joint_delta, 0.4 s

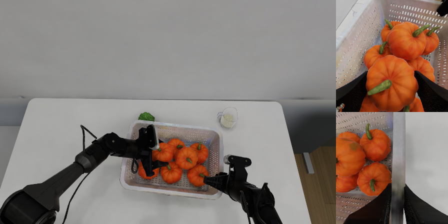R joints 10 66 -39 15 39 9, 263 -223 178, 49 23 -84, -6 -95 -29, 14. L joints -30 105 -72 -57 40 82, 338 -30 176, 17 -72 -68, -97 -25 2, 72. Camera 29 -49 1002, 50 1 -87, 4 -100 2

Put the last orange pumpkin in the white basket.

R500500500500500500486 L500503503500499501464
